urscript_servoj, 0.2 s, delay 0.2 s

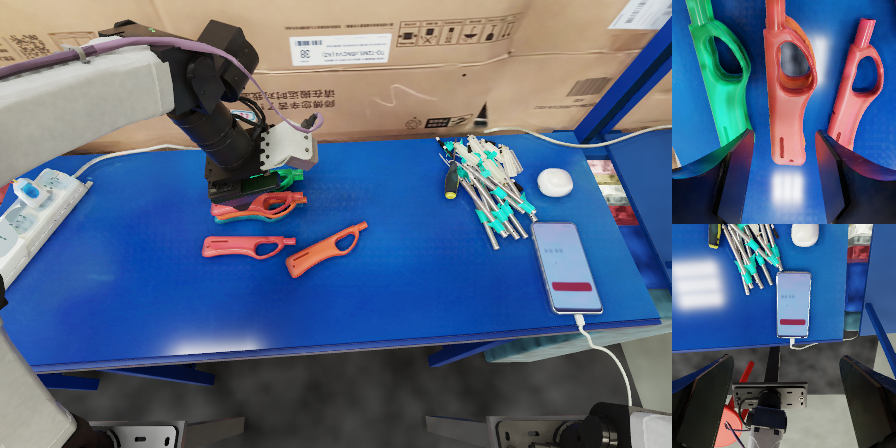R joints -11 85 111 -87 -5 -9, 274 -355 319, 50 -1 -87, -1 -100 1, 87. L joints -23 115 91 -58 14 62, 363 144 72, 3 -28 -96, -100 -7 -1, 50. Camera 58 5 557, 45 -1 -89, -1 -100 0
servoj([-0.1861, 1.4778, 1.9436, -1.5220, -0.0795, -0.1626]) # right
rq_move(0) # right
servoj([-0.3966, 2.0132, 1.5937, -1.0126, 0.2501, 1.0862]) # left
rq_move(109) # left

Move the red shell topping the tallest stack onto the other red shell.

servoj([-0.3925, 2.0147, 1.5845, -1.0036, 0.2608, 1.0800]) # left
rq_move(107) # left
